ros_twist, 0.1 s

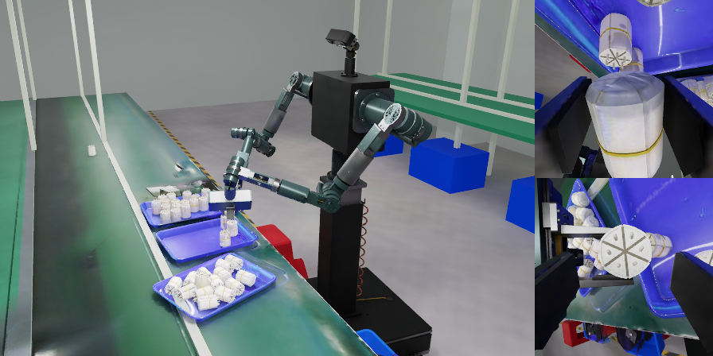R 478 0 181, 48 57 -67, -16 -69 -71, 57. L 502 46 135, -17 -69 -70, 97 -23 0, 40. Camera 950 1675 884, -32 -88 -34, -94 35 0

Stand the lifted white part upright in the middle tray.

right_twist: {linear: {x: 0.031, y: 0.025, z: -0.032}, angular: {x: 0.00, y: 0.18, z: 0.15}}
right_gripper: {position: 0.057}
left_twist: {linear: {x: 0.000, y: 0.000, z: 0.000}, angular: {x: 0.00, y: 0.00, z: 0.00}}
left_gripper: {position: 0.028}
